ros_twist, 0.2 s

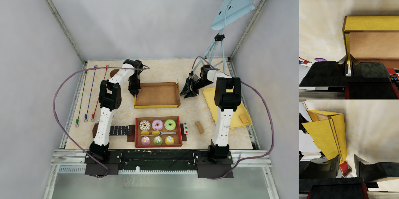R 397 -182 40, 5 74 -68, -4 -67 -74, 47. L 397 145 29, -11 1 -99, 0 -100 -1, 9. Camera -162 0 960, 50 4 -87, 1 -100 -4

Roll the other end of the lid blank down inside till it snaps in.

right_twist: {linear: {x: -0.002, y: -0.001, z: -0.002}, angular: {x: 0.00, y: 0.00, z: -0.02}}
right_gripper: {position: 0.048}
left_twist: {linear: {x: -0.004, y: -0.004, z: -0.010}, angular: {x: 0.05, y: 0.05, z: 0.01}}
left_gripper: {position: 0.000}
